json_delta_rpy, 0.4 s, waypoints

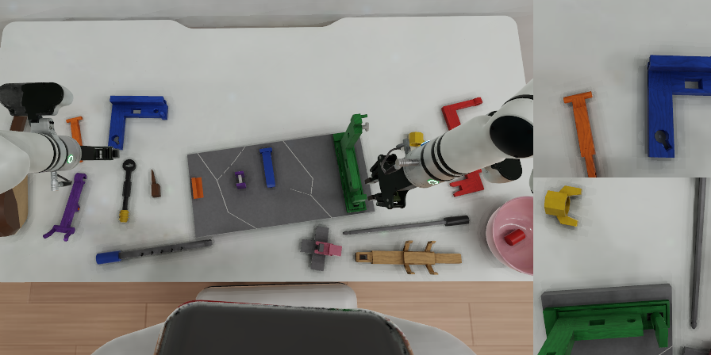R 278 -174 159, -3 25 -97, -99 -11 0, 23. L 371 338 86, 26 -2 -96, -2 -100 1, 38. Camera 145 3 861, 22 1 -98, -2 -100 -2

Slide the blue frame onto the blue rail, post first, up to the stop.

{"right": {"position": {"x": 0.0, "y": 0.1, "z": -0.1}, "grip": 0.41}, "left": {"position": {"x": 1.0, "y": 7.6, "z": -2.3}, "rotation": {"roll": 1.0, "pitch": 0.0, "yaw": -1.5}, "grip": 0.65}}
